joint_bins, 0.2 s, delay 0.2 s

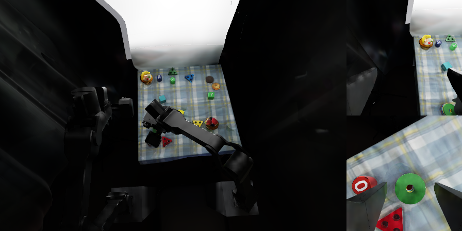R joints 45 118 87 -35 -7 -15, 323 105 56, 19 36 -91, 88 -48 0, 59. L joints 0 71 74 -44 0 0, 358 250 291, 76 1 -64, 0 -100 -1, 86. Camera 51 33 875, 38 -1 -93, -5 -100 -1

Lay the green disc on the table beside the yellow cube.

128 129 127 130 128 128 181 128 128 128 128 128 128 255
